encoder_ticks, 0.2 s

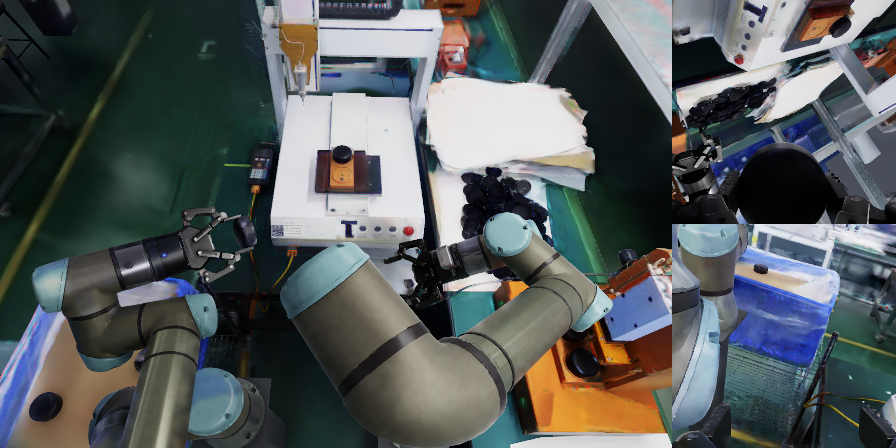R joints 36 -105 130 -59 -66 3, 257 -149 195, -9 86 -51, 95 22 20, 88. L joints 102 -127 149 -163 -155 68, 275 156 367, 52 -81 -27, 79 33 51, 61. Camera -107 -27 993, 54 0 -84, 2 -100 1
2454,849,3522,1379,1302,2083,88,3209,601,3739,190,288,2826,61

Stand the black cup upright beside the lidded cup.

2627,972,3430,1552,1393,2199,88,3209,601,3739,190,288,2826,21
